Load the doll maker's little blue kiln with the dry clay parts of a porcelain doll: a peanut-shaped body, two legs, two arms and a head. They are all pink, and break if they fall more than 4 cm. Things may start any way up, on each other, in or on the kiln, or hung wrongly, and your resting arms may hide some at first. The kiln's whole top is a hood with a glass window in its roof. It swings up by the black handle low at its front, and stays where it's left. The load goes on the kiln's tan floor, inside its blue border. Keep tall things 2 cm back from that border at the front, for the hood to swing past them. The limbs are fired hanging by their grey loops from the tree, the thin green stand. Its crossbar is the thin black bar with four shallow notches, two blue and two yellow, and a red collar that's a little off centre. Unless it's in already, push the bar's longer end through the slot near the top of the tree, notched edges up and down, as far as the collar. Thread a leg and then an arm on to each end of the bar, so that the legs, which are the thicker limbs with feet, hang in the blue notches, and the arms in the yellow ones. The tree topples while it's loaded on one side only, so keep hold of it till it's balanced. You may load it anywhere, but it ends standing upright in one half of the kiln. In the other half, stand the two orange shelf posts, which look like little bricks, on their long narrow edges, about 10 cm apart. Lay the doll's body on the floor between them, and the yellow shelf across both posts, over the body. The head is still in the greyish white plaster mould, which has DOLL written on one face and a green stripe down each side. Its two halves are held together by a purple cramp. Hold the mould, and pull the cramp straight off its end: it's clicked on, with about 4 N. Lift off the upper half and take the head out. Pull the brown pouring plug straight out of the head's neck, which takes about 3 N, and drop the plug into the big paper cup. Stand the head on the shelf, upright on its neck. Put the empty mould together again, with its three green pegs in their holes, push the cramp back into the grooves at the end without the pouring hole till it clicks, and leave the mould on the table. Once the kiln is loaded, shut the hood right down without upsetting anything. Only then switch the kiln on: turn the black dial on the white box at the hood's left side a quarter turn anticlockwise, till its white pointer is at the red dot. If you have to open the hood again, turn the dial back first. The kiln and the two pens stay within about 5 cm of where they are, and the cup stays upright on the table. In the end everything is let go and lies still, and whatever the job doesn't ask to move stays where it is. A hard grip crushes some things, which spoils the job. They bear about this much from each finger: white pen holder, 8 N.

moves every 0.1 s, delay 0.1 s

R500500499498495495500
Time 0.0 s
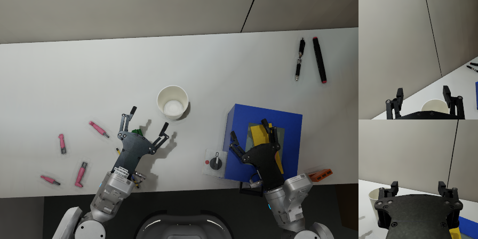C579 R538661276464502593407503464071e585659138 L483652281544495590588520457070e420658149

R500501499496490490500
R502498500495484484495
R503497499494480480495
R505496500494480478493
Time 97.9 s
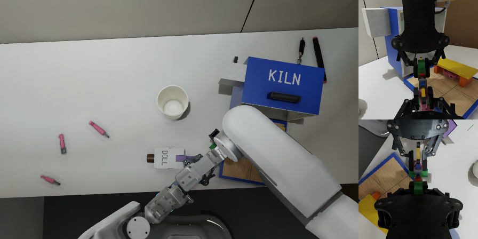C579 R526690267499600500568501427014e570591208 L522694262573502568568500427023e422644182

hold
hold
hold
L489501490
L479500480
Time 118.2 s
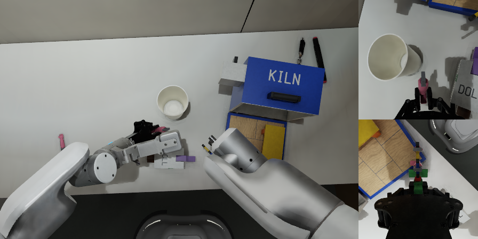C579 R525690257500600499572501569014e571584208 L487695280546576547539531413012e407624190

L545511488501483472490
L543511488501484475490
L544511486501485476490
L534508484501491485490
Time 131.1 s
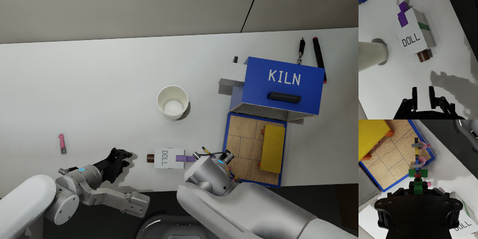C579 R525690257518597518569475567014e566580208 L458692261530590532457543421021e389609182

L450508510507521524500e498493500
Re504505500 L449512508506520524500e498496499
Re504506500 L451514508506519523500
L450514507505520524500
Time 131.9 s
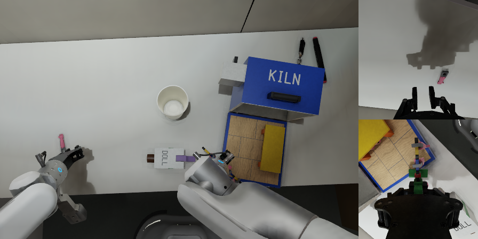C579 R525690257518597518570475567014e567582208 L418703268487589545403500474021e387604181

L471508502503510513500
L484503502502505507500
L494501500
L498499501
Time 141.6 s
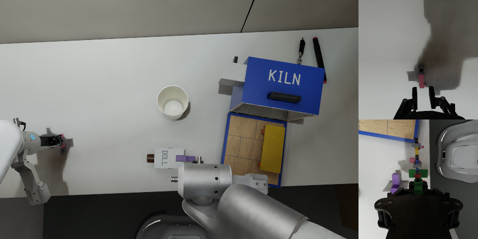C579 R510690246500600500502500600014e562579208 L409704272499599511403502476020e399603194

hold
hold
hold
hold
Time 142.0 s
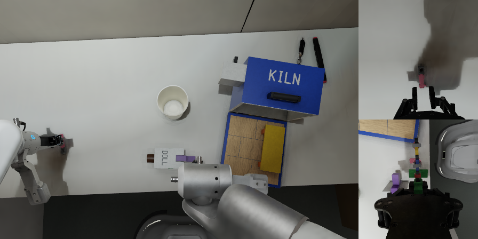C579 R510690246500600500502500600014e562579208 L409704272499599511403502476020e399603194

hold
hold
hold
hold
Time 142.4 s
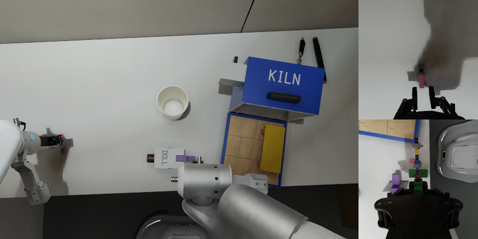C579 R510690246500600500502500600014e562579208 L409704272499599511403502476020e400604195

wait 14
L500507500
L500514501
L499521500
L499526501
L498522500
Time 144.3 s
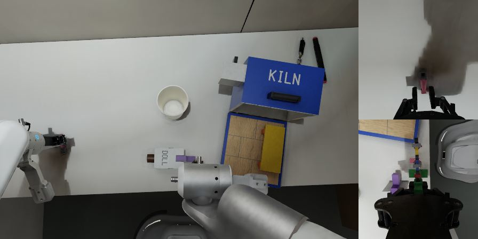C579 R510690246500600500502500600014e562579208 L409712273500599511403503476020e403607196

L498516499499500501500
L498507500499500501480
L499503499499500500480
L499500500500500500489
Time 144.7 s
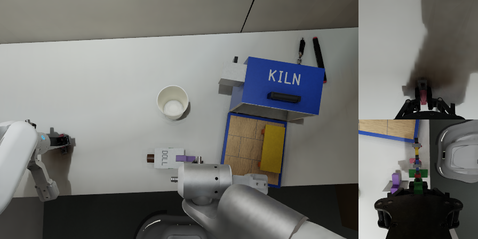C579 R510690246500600500502500600014e562579208 L409715273500599510403502475011e406610197

L498500499500500501490
L498500499500500501490
L502486498498498499490
L506472497497497497490
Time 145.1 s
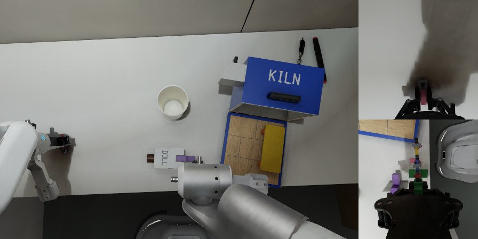C579 R510690246500600500502500600014e562579208 L409714271499600508403502474011e406609198

L525466495493491489490
L540469488487485482490
L544471488485483481490
L542471489485483482490
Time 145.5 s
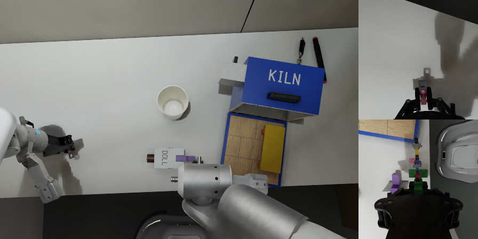C579 R510690246500600500502500600014e562579208 L424701266522597493413517454011e405607198

L542473488486483482490
L541476487486483482490
L541482484485484482490
L542487484484484481490e499504498
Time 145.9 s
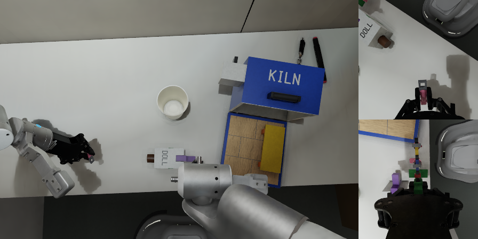C579 R510690246500600500502500600014e562579208 L443691261551584483434526430011e407608198

L543493483484483481490e498506497
L539501482483484484490
L542504481483484482490
L543507481484484481490
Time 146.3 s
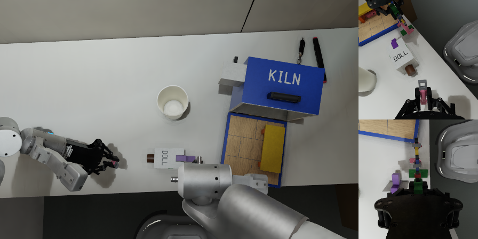C579 R510690246500600500502500600014e562579208 L462688256577561483462522410011e406613196

L544509481484483480490
L544510480483483480490
L544510481484485482490
L544508482485486483490
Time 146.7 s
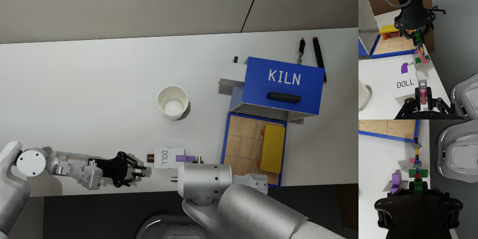C579 R510690246500600500502500600014e562579208 L480691250594533495492508401011e405623191

L537505487491492490490
L528503491496498496490
L515498498
L505499498
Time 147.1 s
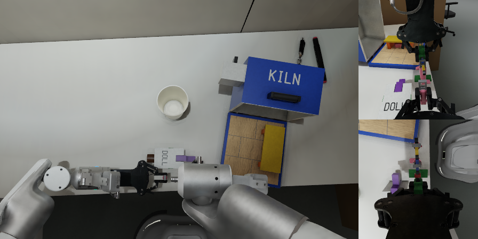C579 R510690246500600500502500600014e562579208 L491693247597524500499500400011e406628188

hold
hold
L506500499
L511501498501500501490
L509501497
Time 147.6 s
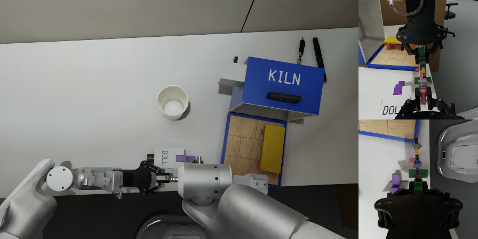C579 R510690246500600500502500600014e562579208 L493693247597524501500501400011e406628188

L503499497
hold
hold
hold
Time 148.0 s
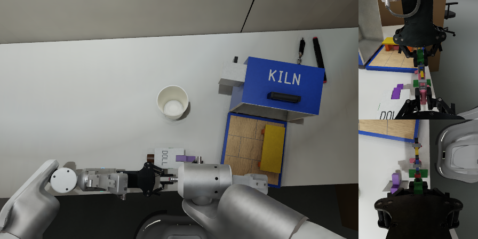C579 R510690246500600500502500600014e562579208 L494693246597524500500501400011e406628188

hold
L503500500
L506501500500499499490
L506500499
L505500498
L505500499
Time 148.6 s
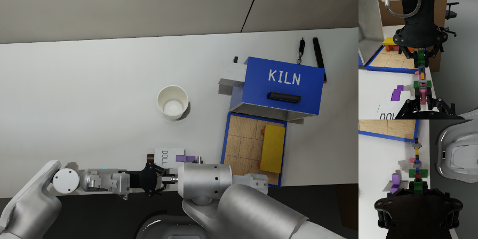C579 R510690246500600500502500600014e562579208 L495693247597524501501501400011e407628188

L504500499
L502500499
hold
hold
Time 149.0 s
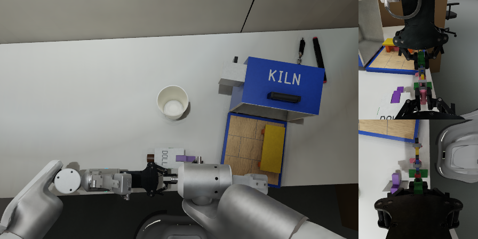C579 R510690246500600500502500600014e562579208 L496693247597524501501501400011e407628188

L504501499500501500490
L506501499500502501490
L507502499
L507502500
L504502500
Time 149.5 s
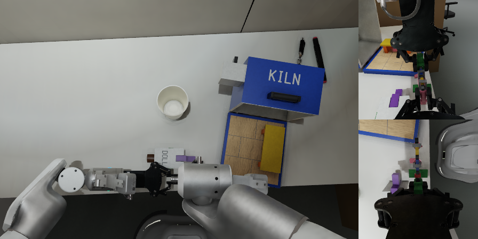C579 R510690246500600500502500600014e562579208 L499693246597525499499501400011e408628189

hold
hold
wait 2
L500500499500500500514
L500500499500500500508
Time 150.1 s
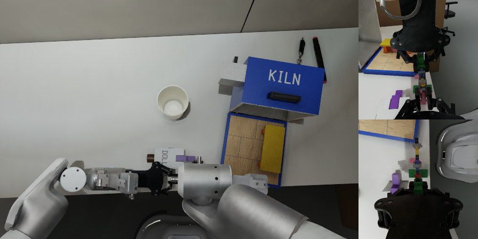C579 R510690246500600500502500600014e562579208 L499694246597525499499501400012e409629189

L500500500500500500506
hold
hold
hold
